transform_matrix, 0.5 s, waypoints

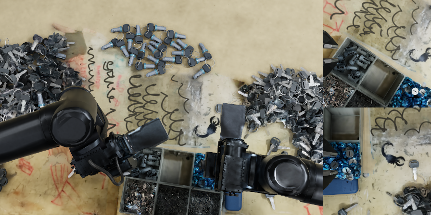R 276 -109 114, 10 1 -100, -8 -100 -1, 22. L 292 102 108, 13 -17 -98, -88 -48 -4, 16. Camera 154 14 1073, 26 1 -96, 5 -100 0
right matrix: 0.992 -0.080 0.095 0.276 -0.081 -0.997 0.007 -0.109 0.094 -0.015 -0.995 0.114; gripper: 0.022
left matrix: 0.458 -0.879 0.134 0.292 -0.863 -0.476 -0.169 0.102 0.213 -0.038 -0.976 0.108; gripper: 0.016

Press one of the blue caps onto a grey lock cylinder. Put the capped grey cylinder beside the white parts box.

right matrix: 0.996 -0.082 0.022 0.258 -0.082 -0.997 0.005 -0.100 0.022 -0.006 -1.000 0.110
left matrix: 0.418 -0.905 0.074 0.275 -0.896 -0.425 -0.129 0.094 0.148 -0.013 -0.989 0.103
